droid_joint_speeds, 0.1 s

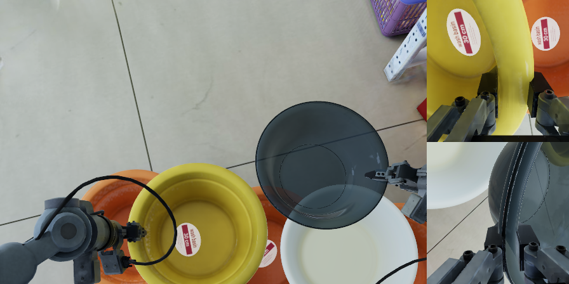R joints -95 -35 8 108 -36 21 26, 359 -318 355, 27 56 -78, 20 76 61, 10. L joints 41 -22 31 -122 59 -29 46, 287 162 219, 13 -33 -94, 1 94 -33, 22. Camera 92 10 1440, 31 -1 -95, -4 -100 0

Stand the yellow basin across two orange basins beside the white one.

[0.00, 0.00, 0.00, 0.00, 0.00, 0.00, 0.00, 1.00, 0.02, -0.02, 0.02, 0.05, 0.07, 0.00, -0.04, 1.00]
